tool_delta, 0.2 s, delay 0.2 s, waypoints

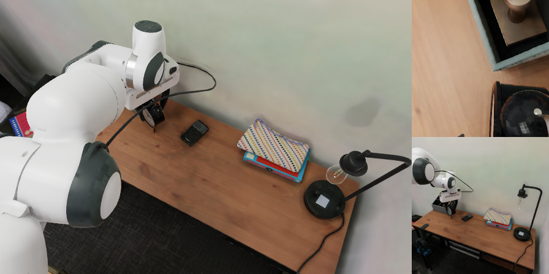R -183 846 526, -13 98 -13, 71 19 68, 78. Camera 929, 0 89 45, 100 0 0

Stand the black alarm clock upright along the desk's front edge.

R503501510498501502444
